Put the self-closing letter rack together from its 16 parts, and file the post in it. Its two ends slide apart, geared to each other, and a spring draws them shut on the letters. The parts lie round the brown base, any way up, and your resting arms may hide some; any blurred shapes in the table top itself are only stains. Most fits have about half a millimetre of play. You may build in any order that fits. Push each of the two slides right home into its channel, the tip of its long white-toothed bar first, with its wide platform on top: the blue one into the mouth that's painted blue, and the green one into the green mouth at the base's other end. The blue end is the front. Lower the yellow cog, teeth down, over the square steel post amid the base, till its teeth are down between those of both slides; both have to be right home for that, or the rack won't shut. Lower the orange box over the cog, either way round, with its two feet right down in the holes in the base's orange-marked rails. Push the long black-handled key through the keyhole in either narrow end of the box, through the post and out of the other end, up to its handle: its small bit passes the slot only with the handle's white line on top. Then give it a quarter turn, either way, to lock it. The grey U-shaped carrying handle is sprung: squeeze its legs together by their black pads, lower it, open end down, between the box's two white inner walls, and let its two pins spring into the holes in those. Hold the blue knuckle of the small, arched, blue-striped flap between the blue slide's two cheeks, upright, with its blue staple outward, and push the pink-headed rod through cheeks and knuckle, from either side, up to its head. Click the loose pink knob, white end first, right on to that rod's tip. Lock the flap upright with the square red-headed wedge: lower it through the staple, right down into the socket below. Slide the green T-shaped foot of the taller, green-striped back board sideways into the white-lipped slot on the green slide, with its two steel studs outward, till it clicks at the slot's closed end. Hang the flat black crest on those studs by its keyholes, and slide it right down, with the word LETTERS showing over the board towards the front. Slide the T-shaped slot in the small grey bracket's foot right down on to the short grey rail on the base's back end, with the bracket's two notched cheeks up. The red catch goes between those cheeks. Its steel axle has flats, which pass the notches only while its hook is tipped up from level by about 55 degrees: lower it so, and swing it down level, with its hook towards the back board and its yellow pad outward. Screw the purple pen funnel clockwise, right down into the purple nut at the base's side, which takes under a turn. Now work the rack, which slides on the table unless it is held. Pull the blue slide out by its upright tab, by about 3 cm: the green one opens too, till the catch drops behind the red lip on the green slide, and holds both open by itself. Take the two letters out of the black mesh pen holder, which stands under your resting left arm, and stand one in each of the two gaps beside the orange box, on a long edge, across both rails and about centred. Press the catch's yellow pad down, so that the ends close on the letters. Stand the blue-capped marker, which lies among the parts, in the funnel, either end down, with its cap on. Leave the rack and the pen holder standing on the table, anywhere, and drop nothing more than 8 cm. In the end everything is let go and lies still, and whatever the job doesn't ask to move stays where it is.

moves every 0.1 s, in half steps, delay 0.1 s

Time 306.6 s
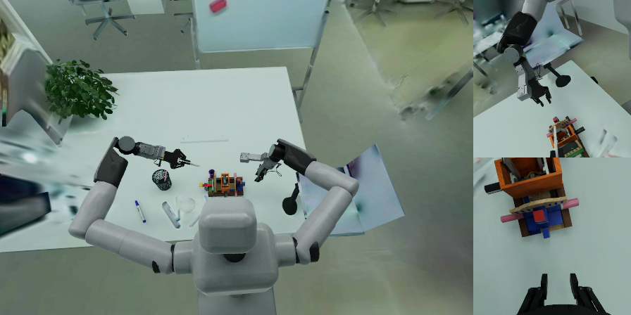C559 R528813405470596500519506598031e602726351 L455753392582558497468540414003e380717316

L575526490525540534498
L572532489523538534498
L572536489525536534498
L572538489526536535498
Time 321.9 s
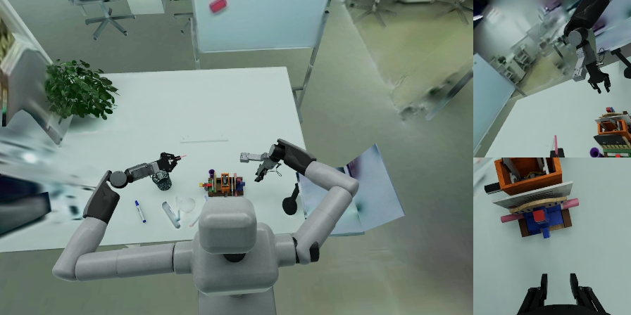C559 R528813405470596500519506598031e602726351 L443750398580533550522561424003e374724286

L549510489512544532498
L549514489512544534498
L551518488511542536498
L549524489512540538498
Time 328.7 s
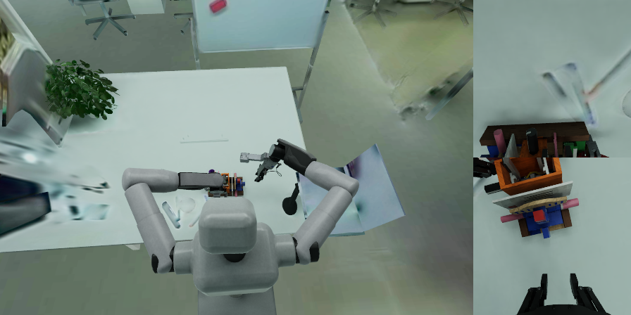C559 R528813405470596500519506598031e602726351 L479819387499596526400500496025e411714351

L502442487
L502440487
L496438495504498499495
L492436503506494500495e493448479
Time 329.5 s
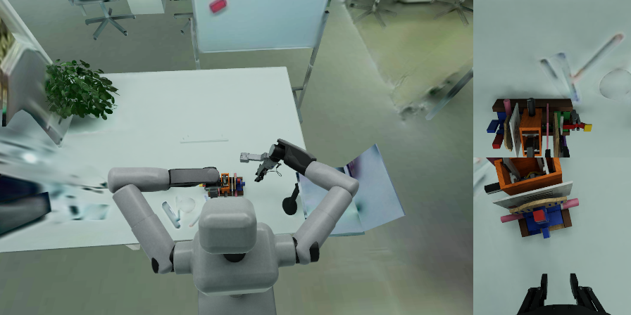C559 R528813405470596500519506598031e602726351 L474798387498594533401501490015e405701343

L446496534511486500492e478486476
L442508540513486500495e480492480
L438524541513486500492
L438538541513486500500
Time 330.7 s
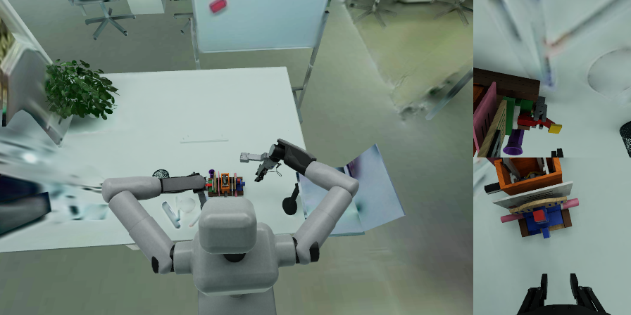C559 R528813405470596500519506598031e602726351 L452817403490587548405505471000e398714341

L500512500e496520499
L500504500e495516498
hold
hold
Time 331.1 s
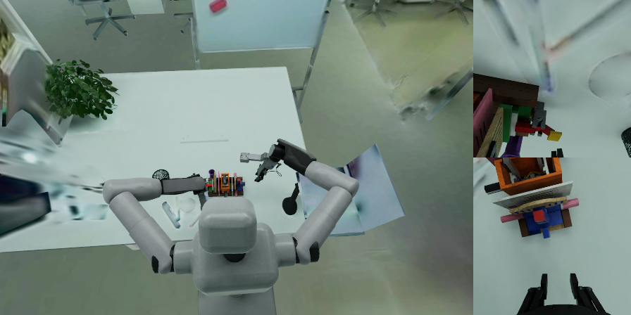C559 R528813405470596500519506598031e602726351 L452820403490587548404505471000e398717341

hold
L500512500
L500520500
L502516499
L501514497
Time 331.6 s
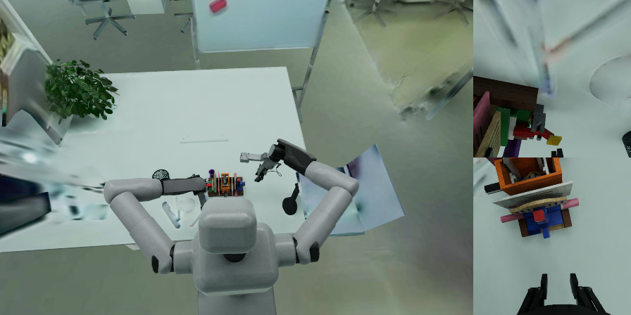C559 R528813405470596500519506598031e602726351 L452822403490587548405505470000e398718342

L500516500
L499514498e497522499
L498512501e495522498
L497514499
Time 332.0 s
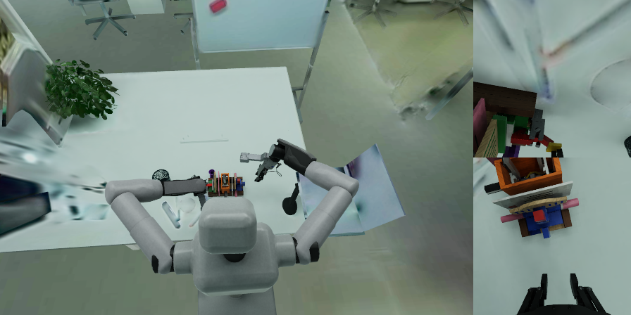C559 R528813405470596500519506598031e602726351 L452824403490587548404505471000e398720342

L497512499
L497510499
L497512499
L497508499
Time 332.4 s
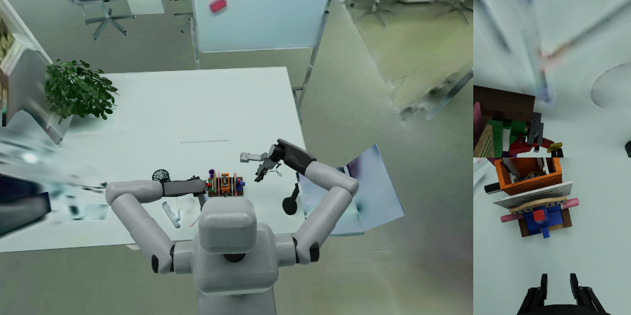C559 R528813405470596500519506598031e602726351 L451826403490587548405505471000e397722341

hold
hold
hold
hold
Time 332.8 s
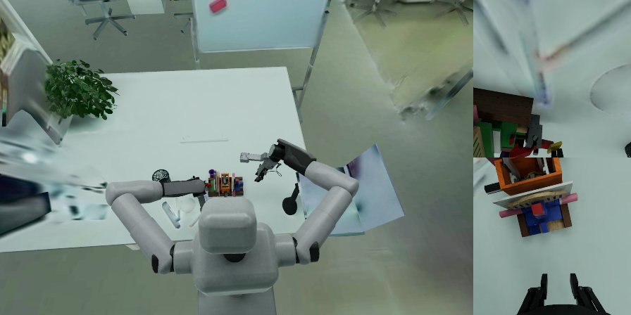C559 R528813405470596500519506598031e602726351 L451827403490587548405505471000e397722341

hold
hold
hold
hold
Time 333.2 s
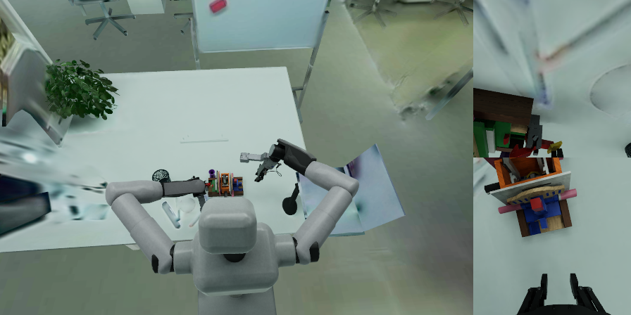C559 R528813405470596500519506598031e602726351 L451827403490587548405505471000e397722341

hold
hold
hold
hold
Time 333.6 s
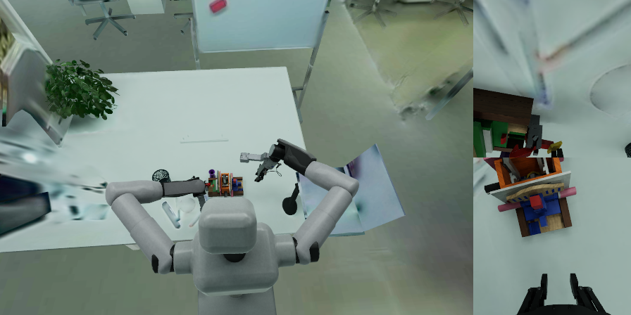C559 R528813405470596500519506598031e602726351 L451827403490587548405505471000e397722341

hold
hold
hold
hold
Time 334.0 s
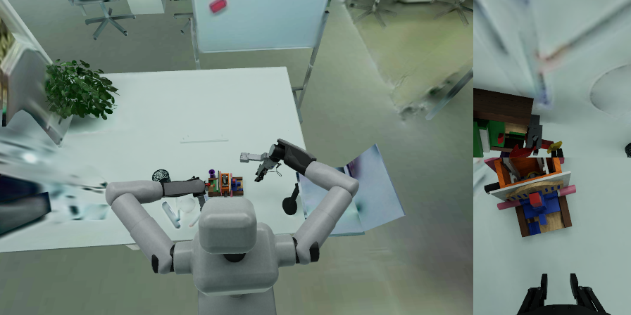C559 R528813405470596500519506598031e602726351 L451827403490587548405505471000e397722341

L502492499
L504484499
L504478499
L503478501
L502472499501498502514
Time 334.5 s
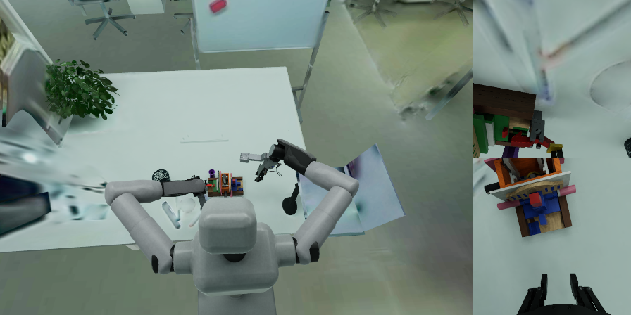C559 R528813405470596500519506598031e602726351 L452823403490587548404505471000e397720341

L501466497501496502506
L483472489500496500508
L463480481500494500500
L439490467498492501510
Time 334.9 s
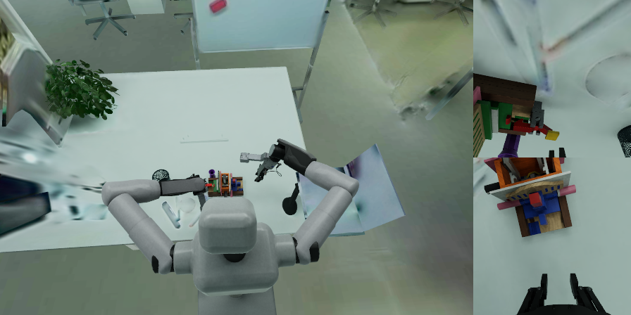C559 R528813405470596500519506598031e602726351 L449818400488587548405504468009e394718337

L428492460498492501508
L411498449499490503512
L403500444501490502508e433518397
L392504437498490501512e432530371
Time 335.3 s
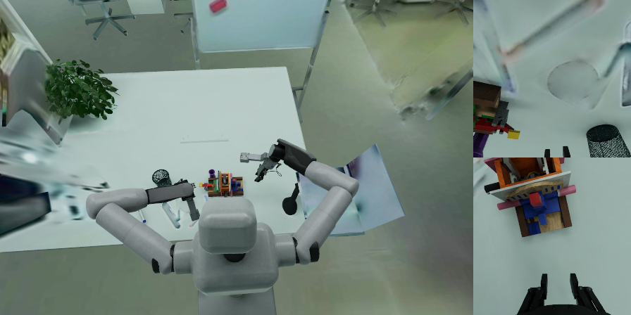C559 R528813405470596500519506598031e602726351 L432817392484586548407503464022e384718322

L384510432497488499508
L379512431497488499512
L379512431498488501508
L386512437500486500506
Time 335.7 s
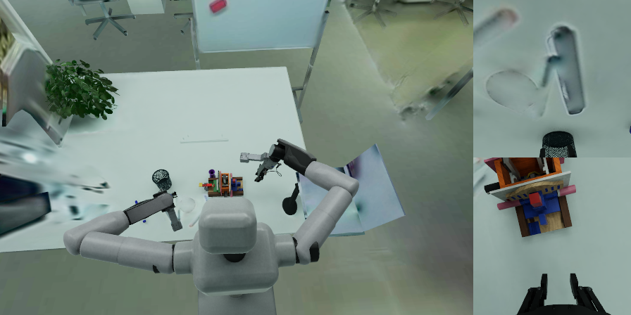C559 R528813405470596500519506598031e602726351 L412819380481587546409502459033e375722299

L393514441500486500500
L401514449500488500500
L409516454500490500500
L423516464498490501500e509490454
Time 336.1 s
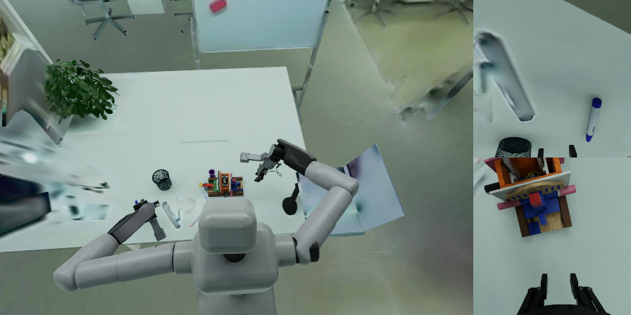C559 R528813405470596500519506598031e602726351 L389822369478586545412501453037e375727275

L433516467498490501500e506482475
L448518474498494501500
L456520478498494501500
L473514489
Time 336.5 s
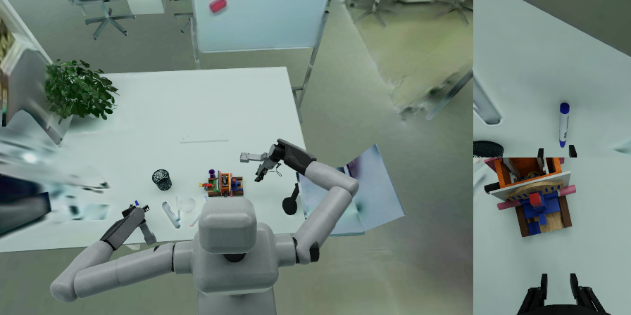C559 R528813405470596500519506598031e602726351 L379825365476587544414501449037e376725269

L483514493498496501500
L492508496
L497504499
hold
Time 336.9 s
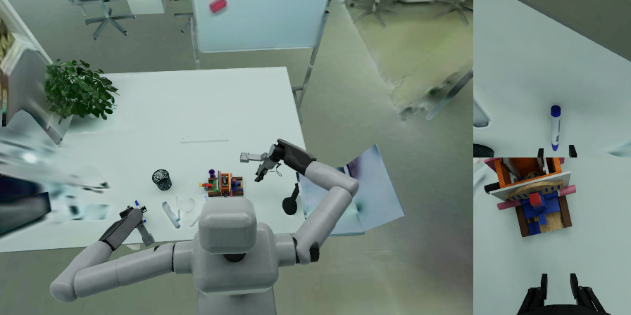C559 R528813405470596500519506598031e602726351 L377826364475587543415501448037e376725270

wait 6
L497516503
L495528508
L496526508
L496522508
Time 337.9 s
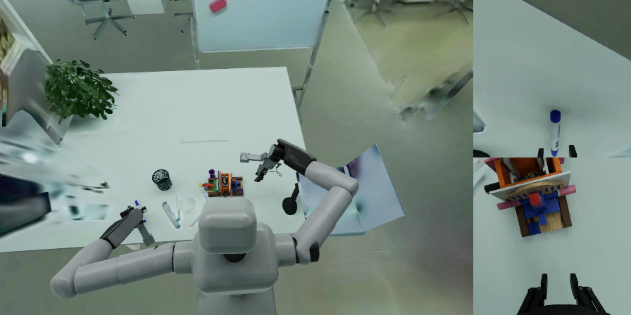C559 R528813405470596500519506598031e602726351 L375830365474587543415500448037e375725273

L496518508
L496516506
L498514505
L498514505
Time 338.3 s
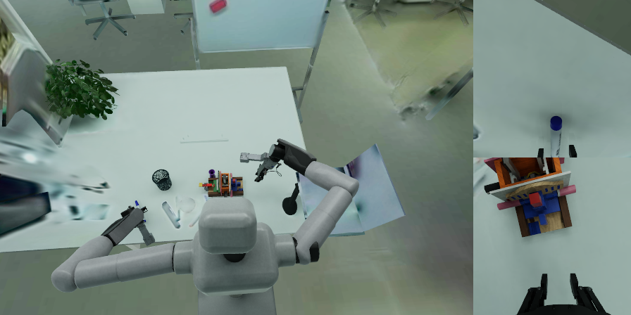C559 R528813405470596500519506598031e602726351 L375834366474587543415500448037e374725277

L498514505
L498514505
L499508504
L499504503
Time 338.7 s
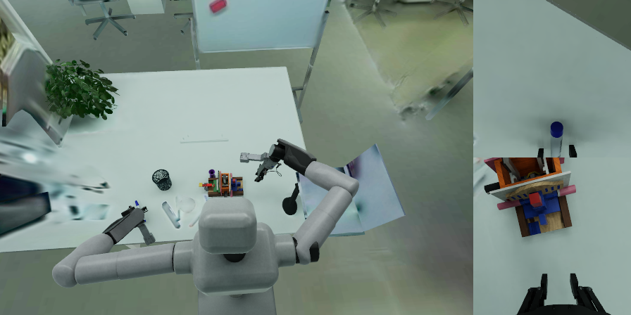C559 R528813405470596500519506598031e602726351 L374836367474587542415500448037e374725280

hold
L500500500500500500463
L502500499500500500463
L503500501500500500476
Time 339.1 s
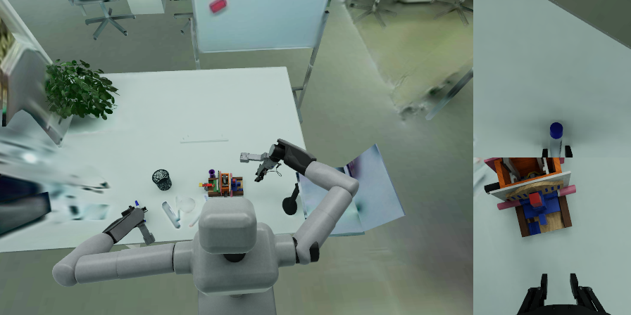C559 R528813405470596500519506598031e602726351 L374836367474587542415500448014e374725280

L501500502500500500487
L500500500500500500487
L500500500500500500487
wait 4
L500488500
L500476500
L499458503
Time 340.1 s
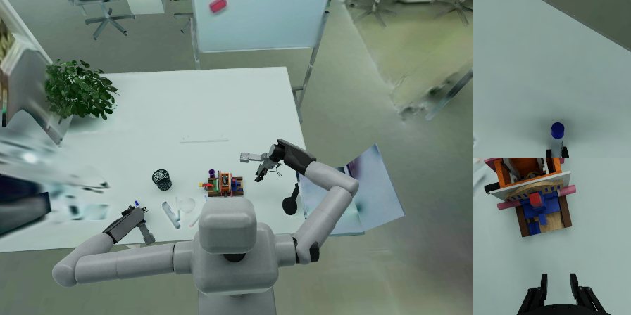C559 R528813405470596500519506598031e602726351 L374835367475587542415500448014e374725279

L499448504501498497490
L506434511498492490490
L512422515496488484490
L527410528496484478490
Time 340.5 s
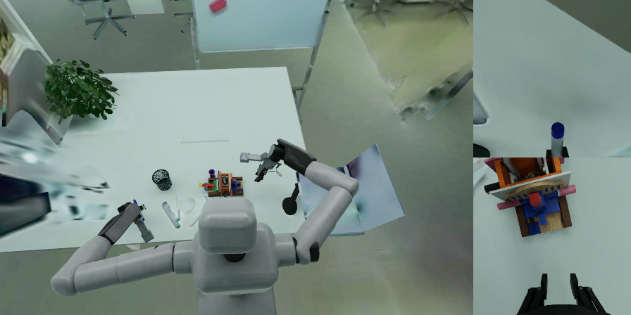C559 R528813405470596500519506598031e602726351 L376825367478590538417503445014e375726274

L539408533494480472490
L559406547495478468490
L571406555492476467490
L582412562491476465490
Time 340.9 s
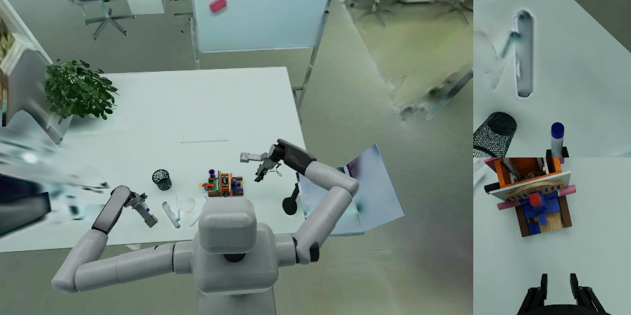C559 R528813405470596500519506598031e602726351 L387808372494596528430516431014e375726276

L587420564491476463490
L592430565489474464490
L594438566489474464490
L600448564488474462490
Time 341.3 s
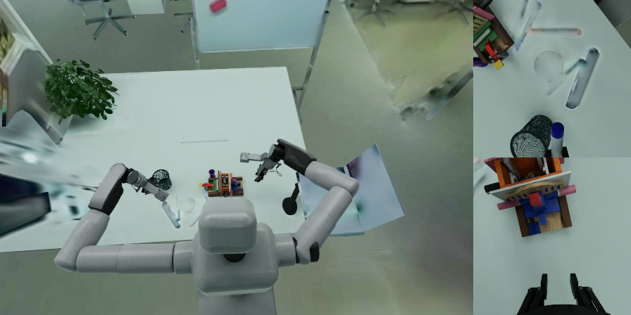C559 R528813405470596500519506598031e602726351 L406793383517596521451527417014e374723291

L600454564488472462490e511498572
L602462563488472460490e513504570
L607474559485474459490
L603484561486472461490
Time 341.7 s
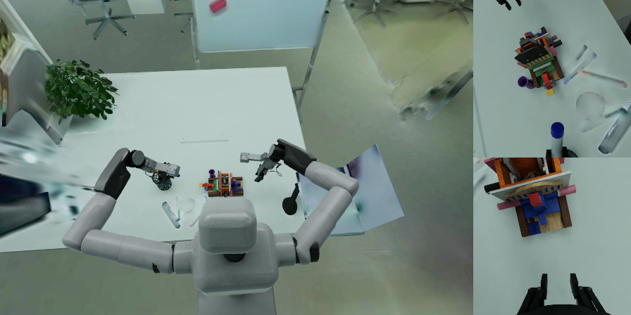C559 R528813405470596500519506598031e602726351 L428784396542589518479529407014e376721306

L603488561488472460490
L597504556486474461490
L594512553486474461490
L583526547486476462490
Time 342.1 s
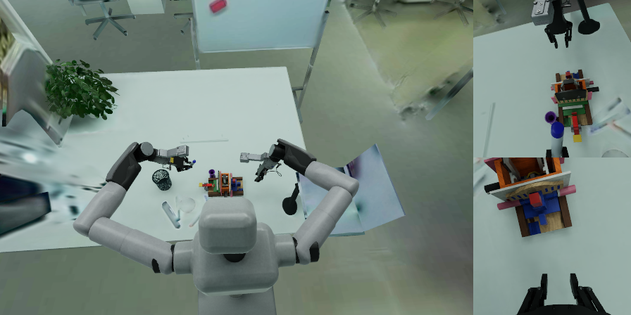C559 R528813405470596500519506598031e602726351 L449782408563574521507522403014e380723317

L574534539488478466490
L558546530488480472490
L549550523489484474490
L536556517492486477490
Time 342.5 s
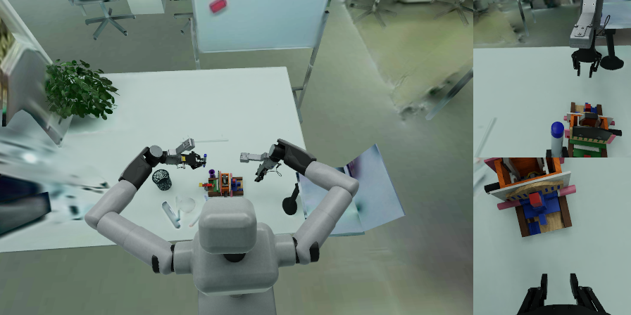C559 R528813405470596500519506598031e602726351 L465789417577558527528508404014e384731325

L526558512493488481490
L515550505493492488490
L506538504495494493490
L503526503498496494490e504526499
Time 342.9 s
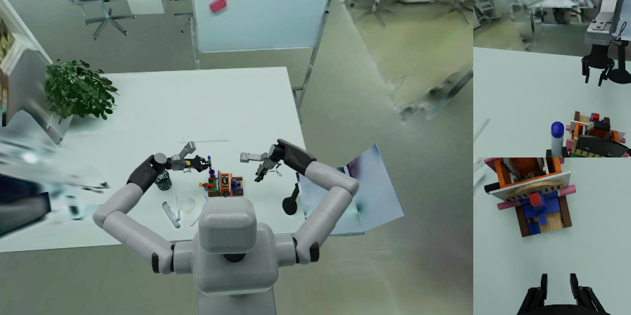C559 R528813405470596500519506598031e602726351 L468798418580552530534502406014e386737327

L503520501e503522497
L502512499
hold
hold
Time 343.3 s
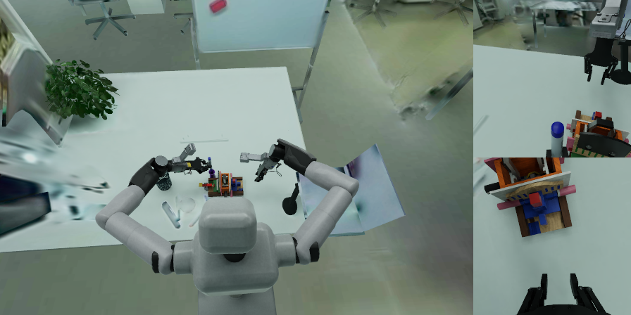C559 R528813405470596500519506598031e602726351 L468802419581550530535500406014e387740327

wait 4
L500506500500498500490
L500512500
L501512497
L500512500
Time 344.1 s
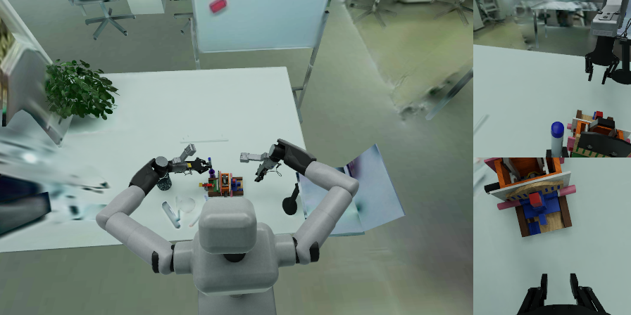C559 R528813405470596500519506598031e602726351 L468803419581550531536500407014e387740327

L500514500
L500518500
L500518500
L500518500
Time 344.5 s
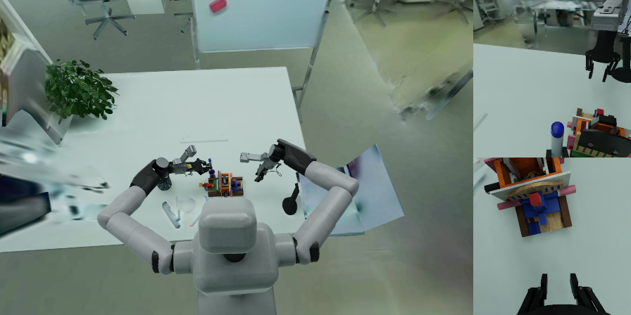C559 R528813405470596500519506598031e602726351 L469806419581550531536500407014e388741328

L500516500
L497516499
L498516501
L500518500
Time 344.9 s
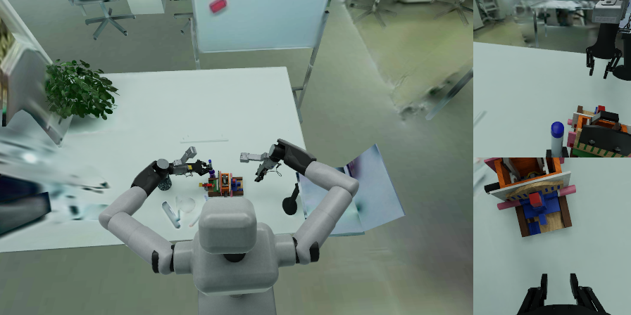C559 R528813405470596500519506598031e602726351 L468808419581550531536500407014e389743328

L500518500
L500518500
L500518500
L499514498
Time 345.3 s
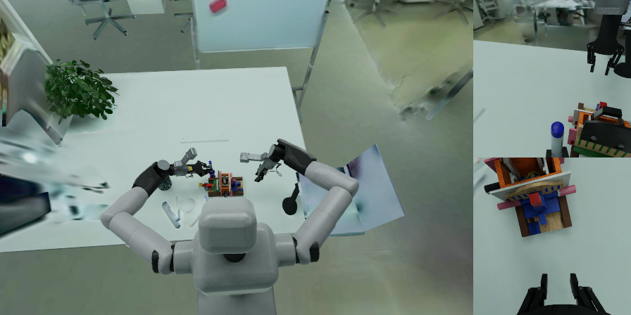C559 R528813405470596500519506598031e602726351 L469812419581550531536500407014e390744329

L497512499
L498514501
L500512500
L500514500
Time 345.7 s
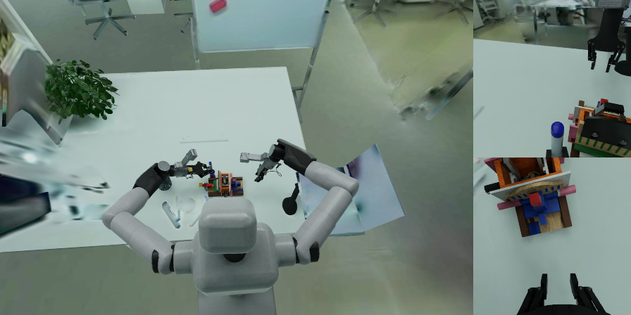C559 R528813405470596500519506598031e602726351 L469814419581550531536500407014e390745329

L500516500
L499514498
L499506498
L500504500
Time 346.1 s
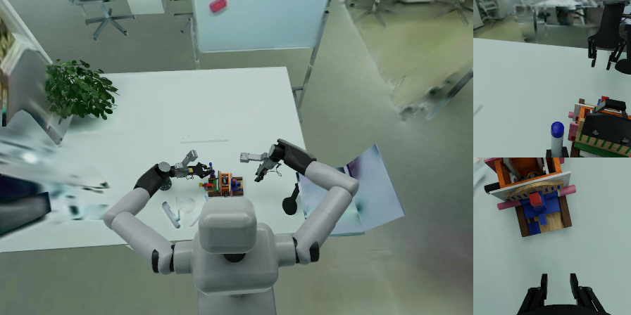C559 R528813405470596500519506598031e602726351 L469815419581550531536500407014e391746329

L500504500
L497504499
L497504499
L497504499
L497504499
L497504499
L497504499498500501524
L497504499498500501524
L500502500498500501519
L504494501500500500505
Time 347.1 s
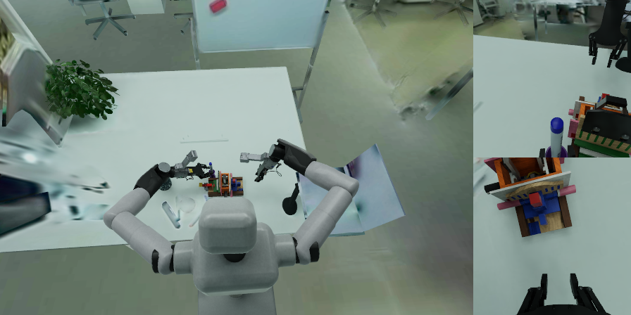C559 R528813405470596500519506598031e602726351 L468817419580551531536500407034e391746329

L504494501
L501494504
L497496503
hold
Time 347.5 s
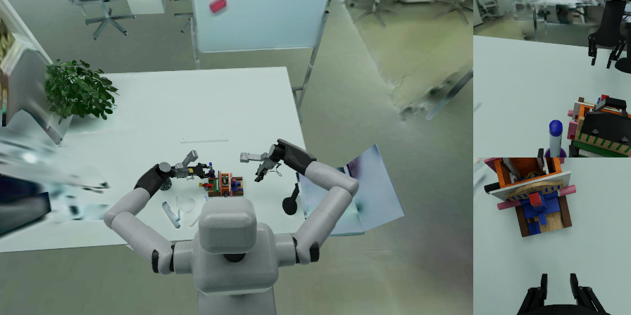C559 R528813405470596500519506598031e602726351 L469816419580551531536500407037e391746329

hold
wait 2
L490494497
L483488493
L466478489
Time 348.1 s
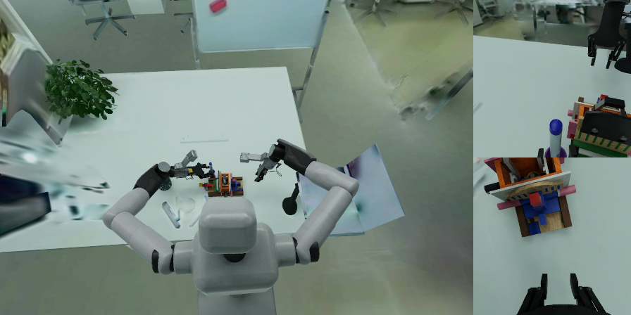C559 R528813405470596500519506598031e602726351 L467815418580551531536500407037e390745329

L456472484
L450470484
L451468484
L461474486
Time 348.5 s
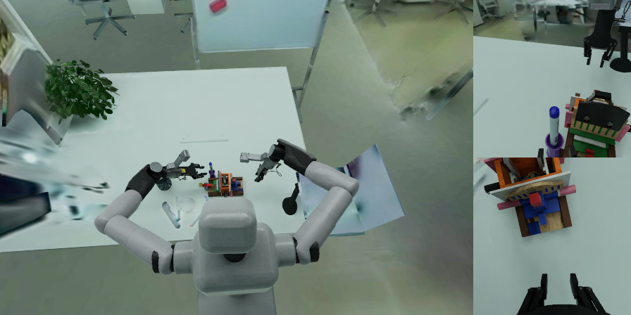C559 R528813405470596500519506598031e602726351 L458809414580551531536499407037e385741323

L471482491
L480486492
L483488493
L490492497
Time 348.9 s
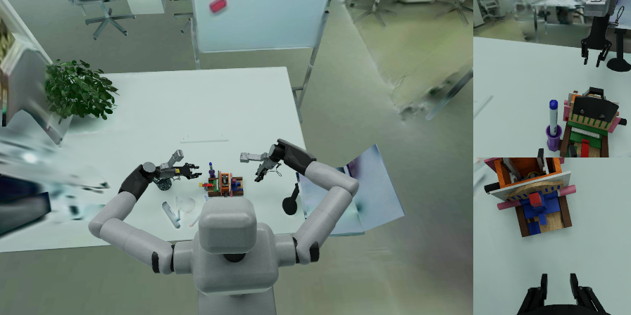C559 R528813405470596500519506598031e602726351 L453806413580551531536500407037e383739320

hold
hold
hold
hold
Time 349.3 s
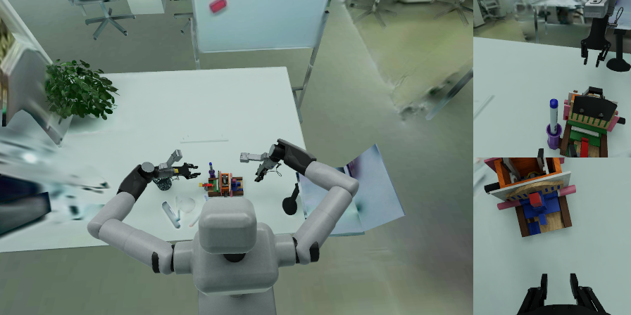C559 R528813405470596500519506598031e602726351 L452806413580551531536500407037e383739319

hold
hold
hold
hold
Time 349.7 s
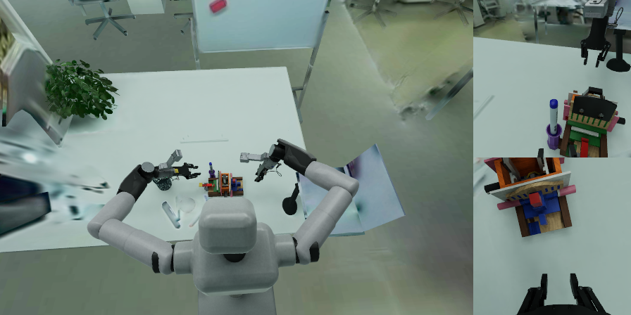C559 R528813405470596500519506598031e602726351 L452806413580551531536500407037e383739319

hold
hold
hold
hold
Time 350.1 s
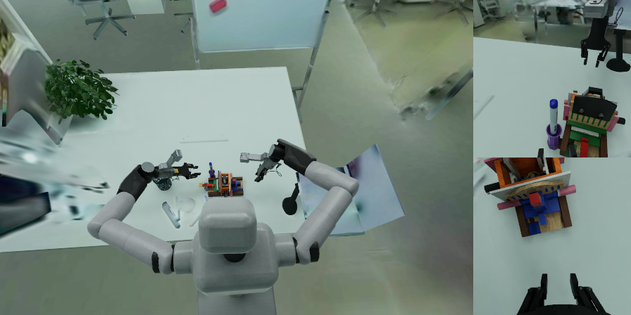C559 R528813405470596500519506598031e602726351 L452806413580551531536500407037e383739319

hold
hold
hold
hold
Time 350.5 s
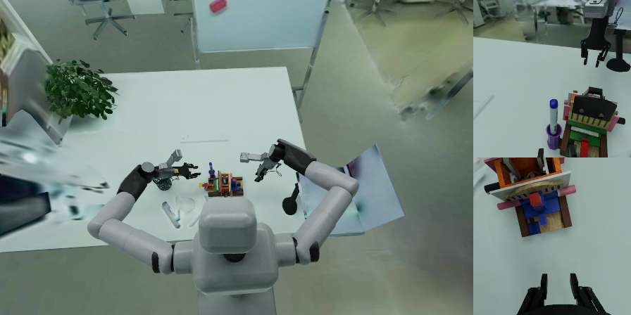C559 R528813405470596500519506598031e602726351 L452806413580551531536500407037e383739319

done
